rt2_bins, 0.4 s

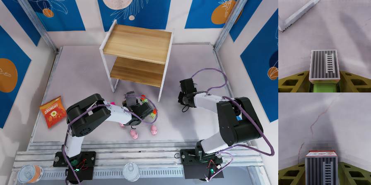R 316 -289 17, 45 -18 -87, -35 -94 0, 31. L 312 45 17, 83 21 -51, 24 -97 -1, 31. Camera -110 -11 850, 50 0 -87, -2 -100 -1

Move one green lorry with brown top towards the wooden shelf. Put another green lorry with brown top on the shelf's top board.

0 126 129 141 128 129 128 185 125 127 141 127 128 128 184
